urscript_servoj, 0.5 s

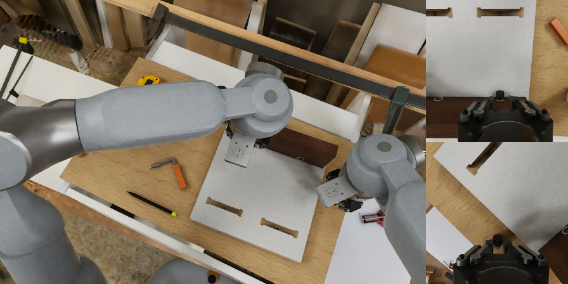R joints -93 -69 62 102 46 9 -66, 431 -179 397, 7 -6 -100, 68 74 1, 17. L joints 99 70 -79 -95 -34 -30 72, 454 61 459, 18 1 -98, -7 100 0, 30. Camera 167 18 1161, 34 15 -93, 42 -91 0
servoj([-1.6215, -1.2107, 1.0776, 1.7858, 0.8062, 0.1581, -1.1526]) # right
rq_move(212) # right
servoj([1.7332, 1.2273, -1.3870, -1.6543, -0.5948, -0.5289, 1.2495]) # left
rq_move(180) # left

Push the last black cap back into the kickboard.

servoj([-1.6206, -1.2104, 1.0780, 1.7879, 0.8047, 0.1557, -1.1512]) # right
rq_move(255) # right
servoj([1.7104, 1.2330, -1.3787, -1.6536, -0.6215, -0.5446, 1.2530]) # left
rq_move(179) # left
